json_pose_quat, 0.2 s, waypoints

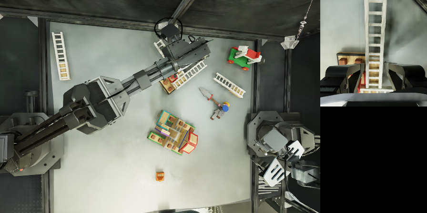R -37 -270 194, -1 1 -100, -64 76 1, 36. L 276 -24 34, -1 2 -100, 63 -78 -2, 36. Camera 144 198 711, -3 -24 -97, 1 -97 24
{"right": {"position": [-0.037, -0.270, 0.194], "rotation": [0.004, 0.343, -0.939, -0.005], "gripper": 0.036}, "left": {"position": [0.276, -0.024, 0.034], "rotation": [0.011, -0.942, -0.335, 0.002], "gripper": 0.036}}

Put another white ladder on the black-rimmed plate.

{"right": {"rotation": [0.004, 0.342, -0.940, -0.004], "gripper": 0.035}, "left": {"position": [0.276, -0.024, 0.040], "rotation": [0.008, -0.942, -0.336, 0.002]}}
